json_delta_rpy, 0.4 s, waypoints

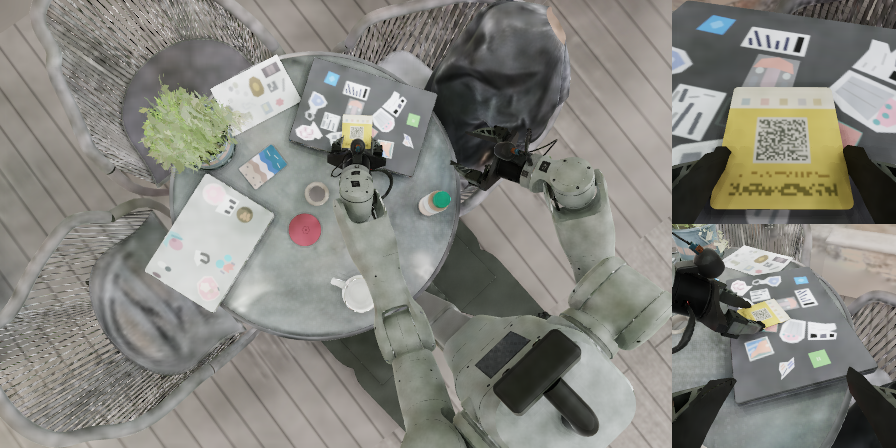R 353 -293 193, 78 23 -58, 28 -96 -2, 82. L 562 -158 39, 52 -53 -68, -71 -70 1, 79. Camera 378 86 1230, 4 -4 -100, -68 -74 0

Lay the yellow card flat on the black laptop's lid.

{"left": {"position": {"x": 3.6, "y": -3.4, "z": -3.8}, "rotation": {"roll": -0.2, "pitch": -0.6, "yaw": -0.3}, "grip": 0.87}}
